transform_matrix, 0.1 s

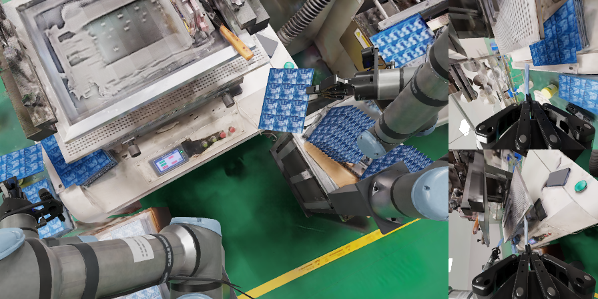R 373 -207 77, 47 75 -46, -21 -41 -89, 2. L 489 643 62, 82 21 -53, -57 19 -80, 2. Camera 183 153 858, 17 -8 -98, -42 -91 0
right matrix: 0.859 -0.214 0.466 0.373 -0.511 -0.412 0.754 -0.207 0.031 -0.886 -0.464 0.077; gripper: 0.002
left matrix: 0.065 -0.566 0.822 0.489 -0.960 0.188 0.206 0.643 -0.271 -0.803 -0.531 0.062; gripper: 0.002

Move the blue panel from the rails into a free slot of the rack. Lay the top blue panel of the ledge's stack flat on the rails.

right matrix: 0.837 -0.339 0.430 0.324 -0.547 -0.474 0.690 -0.313 -0.030 -0.813 -0.582 0.062; gripper: 0.000
left matrix: 0.318 -0.464 0.827 0.479 -0.905 0.111 0.411 0.562 -0.282 -0.879 -0.385 0.087; gripper: 0.000
